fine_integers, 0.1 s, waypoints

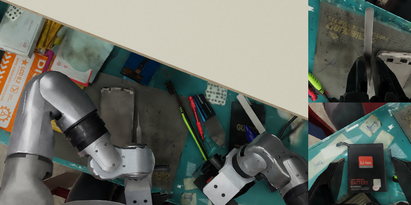R 138 -136 45, -44 22 -87, 47 88 -1, 59. L 127 22 51, 0 0 -100, -38 93 0, 8. Camera 132 -7 891, 14 5 -99, 34 -94 0
13840,-13602,4465,-6359,-25628,-1548,5865,12734,2178,5108,6016,-30798,-28,805

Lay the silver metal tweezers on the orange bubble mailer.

14273,-13811,3802,-6287,-25660,-1657,8118,12708,2148,5091,6111,-30798,-83,0
